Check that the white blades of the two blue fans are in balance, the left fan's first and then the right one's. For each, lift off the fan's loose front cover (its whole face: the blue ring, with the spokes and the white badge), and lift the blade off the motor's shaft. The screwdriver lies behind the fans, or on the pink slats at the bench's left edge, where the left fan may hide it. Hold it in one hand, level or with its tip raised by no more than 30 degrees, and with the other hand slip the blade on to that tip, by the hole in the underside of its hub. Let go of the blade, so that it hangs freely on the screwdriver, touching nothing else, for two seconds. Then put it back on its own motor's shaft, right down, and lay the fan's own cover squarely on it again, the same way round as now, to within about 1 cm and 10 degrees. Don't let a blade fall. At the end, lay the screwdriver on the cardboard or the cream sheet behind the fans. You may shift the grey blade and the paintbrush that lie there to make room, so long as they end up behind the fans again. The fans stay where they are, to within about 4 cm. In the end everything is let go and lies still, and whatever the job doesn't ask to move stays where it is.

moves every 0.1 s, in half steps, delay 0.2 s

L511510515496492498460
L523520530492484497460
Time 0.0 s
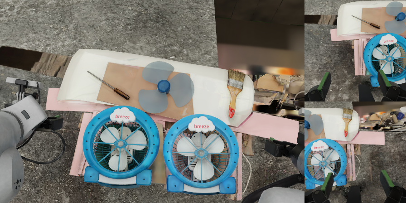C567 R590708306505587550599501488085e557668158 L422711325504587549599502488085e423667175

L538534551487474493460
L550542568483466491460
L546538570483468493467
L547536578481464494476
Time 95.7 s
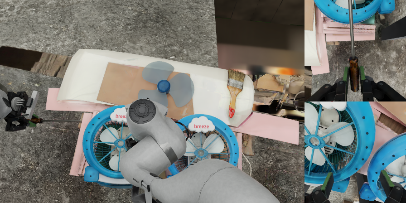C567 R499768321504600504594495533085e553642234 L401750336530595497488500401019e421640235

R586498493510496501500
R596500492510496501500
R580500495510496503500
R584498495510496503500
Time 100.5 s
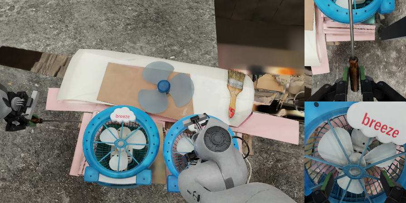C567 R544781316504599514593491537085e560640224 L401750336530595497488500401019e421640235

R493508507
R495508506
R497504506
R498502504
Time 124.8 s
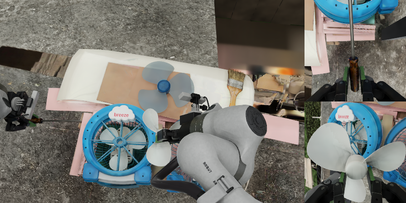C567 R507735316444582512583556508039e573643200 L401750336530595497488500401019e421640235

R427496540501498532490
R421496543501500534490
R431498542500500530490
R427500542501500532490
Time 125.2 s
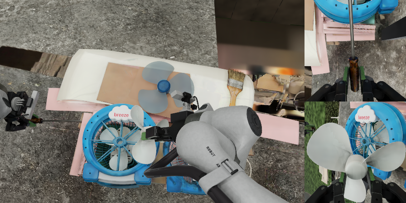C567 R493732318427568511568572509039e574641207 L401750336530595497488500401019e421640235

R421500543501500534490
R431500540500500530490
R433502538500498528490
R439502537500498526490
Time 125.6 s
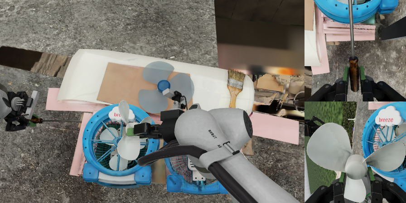C567 R482730320416553511554583509039e572640214 L401750336530595497488500401019e421640235

R443502535502498524490
R451506534502500520490
R465510533501500514490
R470510531501500512490
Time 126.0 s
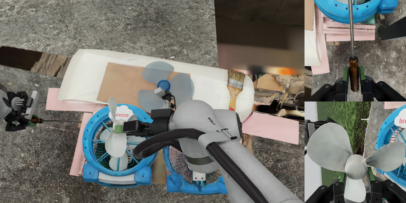C567 R474728321410543511544589510039e569640219 L401750336530595497488500401019e421640235

R474510530501500510490
R476510528501500510490
R478512526501500508490
R480514526501500508490
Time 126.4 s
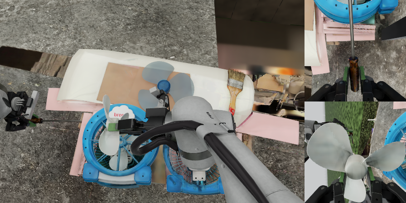C567 R469726322407536510537592510039e567640223 L401750336530595497488500401019e421640235

R480514526499502508490
R486516525
R490516525
R492516525500500502490
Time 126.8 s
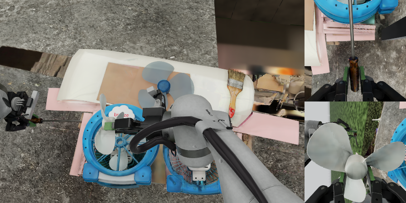C567 R466726323406532510533594510039e566640225 L401750336530595497488500401019e421640235

R494516523
R496516522
R498518522
R498518522
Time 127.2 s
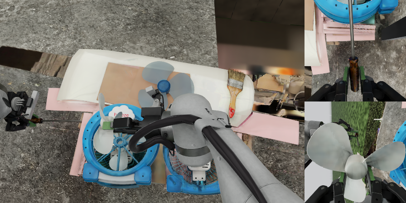C567 R466726323405531510532594510039e565640225 L401750336530595497488500401019e421640235

R498518522
R498518518
R497514514
R499508508
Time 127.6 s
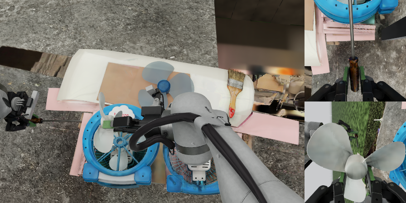C567 R466727324405531510532594510039e564640227 L401750336530595497488500401019e421640235

hold
R500496498
R502494496
R502494496
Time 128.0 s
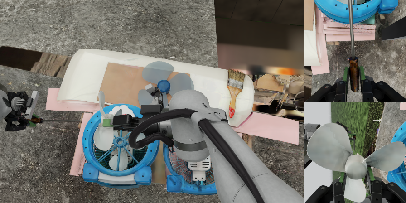C567 R465729326405531510532594510039e562640229 L401750336530595497488500401019e421640235

R502496496
R504496496
R504496496
R504496496
R504496496
R504498496
R504500496
R504502496
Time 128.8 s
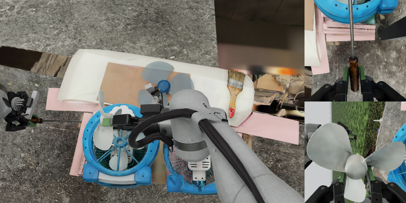C567 R465728326405531510532594511039e563640229 L401750336530595497488500401019e421640235

R502504496
R502502498
hold
hold
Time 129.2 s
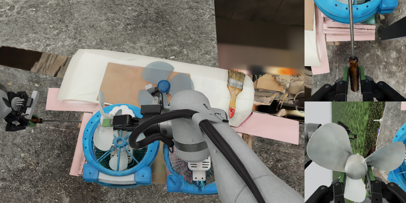C567 R465728326405531510532594510039e563640229 L401750336530595497488500401019e421640235

hold
R480508504
R459516509500498502490
R433526512
R419534515
R423536520
R430536524
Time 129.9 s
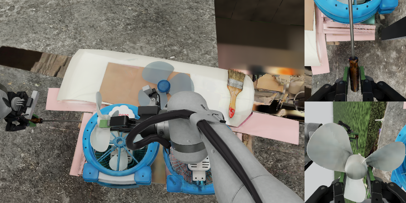C567 R460728324405528510529595509039e561641230 L401750336530595497488500401019e421640235

R438532527
R446528527
R452524524
R458524522
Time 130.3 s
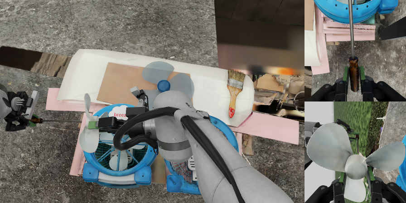C567 R453731325404528508529595509039e557642234 L401750336530595497488500401019e421640235

R468520521
R473518518
R477518518
R479516516
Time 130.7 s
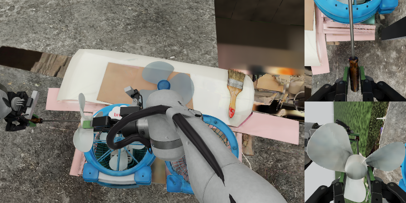C567 R449732326404528508529595509039e554642236 L401750336530595497488500401019e421640235

R481516516
R483516515
R483516515
R483514513
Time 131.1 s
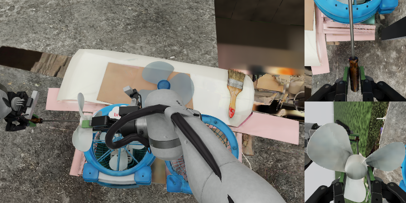C567 R449732326404528508529595509039e553643237 L401750336530595497488500401019e421640235

R485514511
R489510509
R495506506
hold
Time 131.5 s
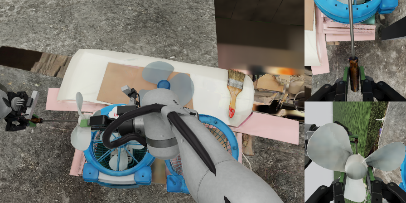C567 R447734328405530509531595511039e552643238 L401750336530595497488500401019e421640235

hold
R502496498
R502496498
R500498498
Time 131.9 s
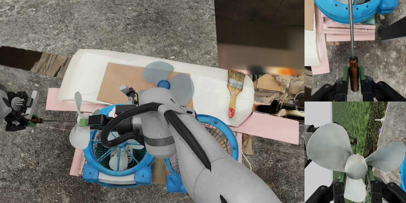C567 R446735328405530509531595511039e551644239 L401750336530595497488500401019e421640235

R498498498
R498500498
R496500496
R494500497
R494502499
R494502499
R492504501
R490504501
R488506501
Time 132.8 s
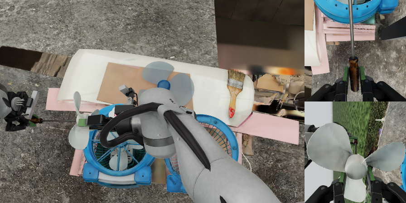C567 R446734328405530509531595511039e551644239 L401750336530595497488500401019e421640235

R490506501
R492506501
R496506500
R496504500
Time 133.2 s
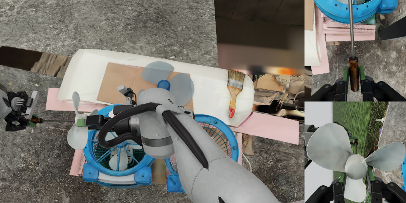C567 R444735328405530509531595511039e550644240 L401750336530595497488500401019e421640235

R498504500
hold
hold
hold
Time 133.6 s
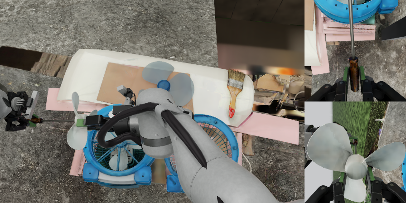C567 R444735328405530509531595511039e550644240 L401750336530595497488500401019e421640235

hold
R494500500
R490502501
R486504501
R486506501
R488506503
R492504503
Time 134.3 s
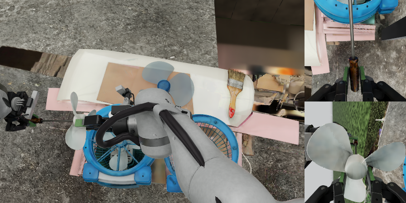C567 R442735328405530509531595511039e549644241 L401750336530595497488500401019e421640235

R496502502
hold
hold
hold
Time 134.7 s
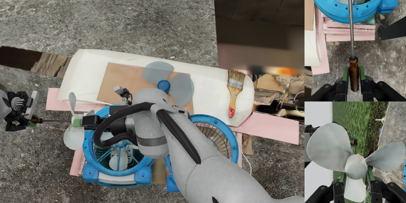C567 R441736329405530509531595511039e548645241 L401750336530595497488500401019e421640235

R500500500500500500520
R500500500500500500520
R500500500500500500520
R500500500500500500514
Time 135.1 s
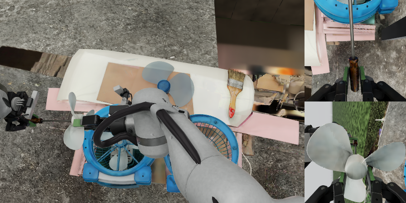C567 R441736329405530509531595511045e548645241 L401750336530595497488500401019e421640235

R500500500500500500505
hold
hold
hold
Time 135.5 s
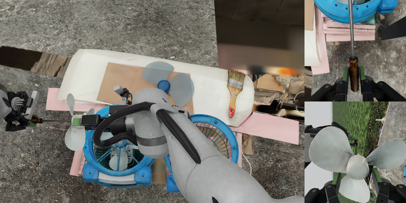C567 R441736329405530509531595511059e548645241 L401750336530595497488500401019e421640235

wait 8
R512498497
R524494496
R526494494
R532492493
R537490489
R539486487
R541486485
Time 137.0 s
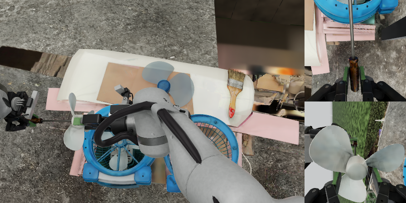C567 R443736329405530510531595510059e549644241 L401750336530595497488500401019e421640235

R541484481
R538484479
R534486479
R530486477
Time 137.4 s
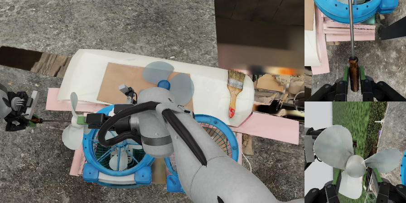C567 R445735330405530511531594510059e550644240 L401750336530595497488500401019e421640235

R526490480
R522490480
R520492480
R519492482
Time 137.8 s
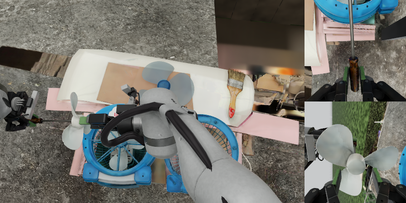C567 R447735329405530512531594511059e551643239 L401750336530595497488500401019e421640235

R519492482
R517490485
R513490487
R507492491
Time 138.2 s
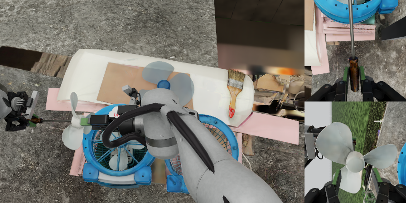C567 R448735328405530510532594511059e552643238 L401750336530595497488500401019e421640235

R502496496
hold
R496502502
R496504502
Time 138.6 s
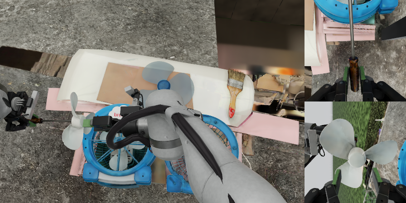C567 R450733327405530509531595511059e554642237 L401750336530595497488500401019e421640235

R496504504
R496504504
R496504504
R496504504
R496504504
R496504504
R496504504
R496502504
R496500504
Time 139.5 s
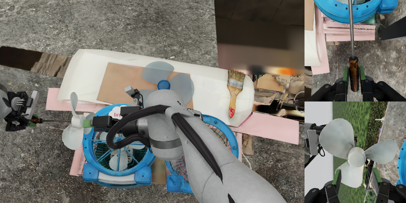C567 R450734327405530509531595510059e554642237 L401750336530595497488500401019e421640235

R496498502
R496498502
hold
hold
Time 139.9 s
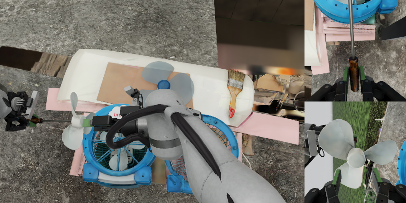C567 R450734327405530509531595511059e553643237 L401750336530595497488500401019e421640235

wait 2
R492502495492504501500
R481506492482508501500
R471508492480510502500
R468510497482512499500
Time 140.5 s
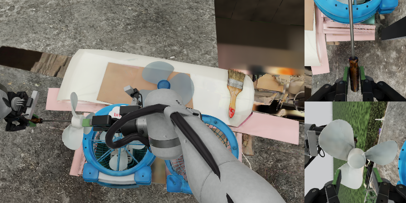C567 R449734327405530509530595508059e553643237 L401750336530595497488500401019e421640235

R472510502486510499500
R475510508492510499500
R479510512494508499500
R481510514498508498500
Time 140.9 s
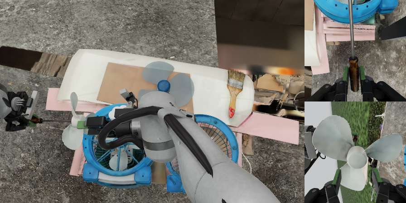C567 R444735325405530508530596500059e551643238 L401750336530595497488500401019e421640235

R485508513498506498500
R487508515500506498500
R489506517500506498500
R492506519500506498500
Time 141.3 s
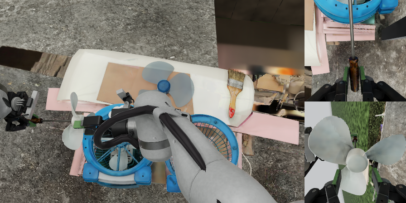C567 R442736326405530508530596499059e550644240 L401750336530595497488500401019e421640235

R493504517500506498500
R495504514500506498500
R497504510498506498500
R499502508498506498500
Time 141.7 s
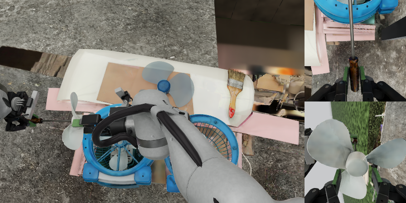C567 R441736327405530508530595499059e549644241 L401750336530595497488500401019e421640235

R499502508498506498500
R500502506500506498500
R499502506500506498500
hold
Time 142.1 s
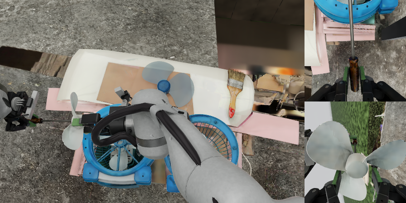C567 R441736328405530509530595498059e548644241 L401750336530595497488500401019e421640235

hold
hold
hold
R502498500500500500460
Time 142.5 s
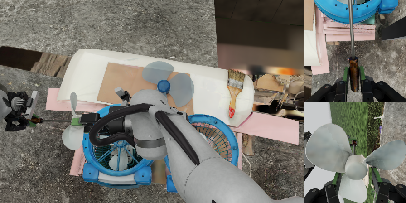C567 R441736328405531511531595497059e548644241 L401750336530595497488500401019e421640235

R502498500500500500460
R502498500500500500460
R502498500500500500460
R502498498500500500461
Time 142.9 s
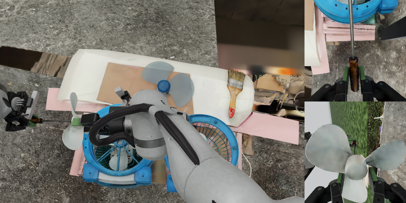C567 R441736328406531511531595497039e548644241 L401750336530595497488500401019e421640235

R502498498500500500461
R502498498500500502461
hold
hold
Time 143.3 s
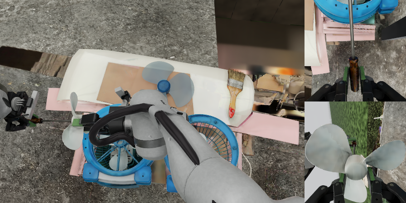C567 R441736328406531511531595497039e548644241 L401750336530595497488500401019e421640235

hold
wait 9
R506496500
R512494499
R520492498
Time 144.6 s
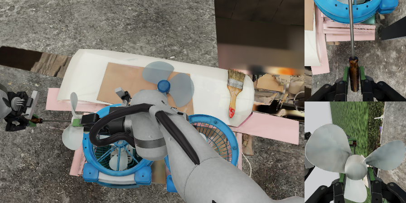C567 R441736328405530511530595497039e548644241 L401750336530595497488500401019e421640235

R528490498
R540488495
R550484494
R569482490502498496490
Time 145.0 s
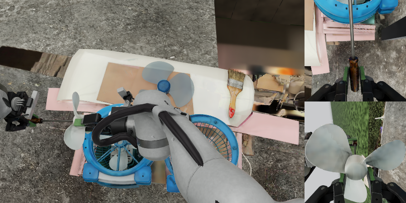C567 R443735328405529512529596497039e550644239 L401750336530595497488500401019e421640235

R587478487501496492490
R597476484499496492490
R603482479499498482490
R604490477498498474490
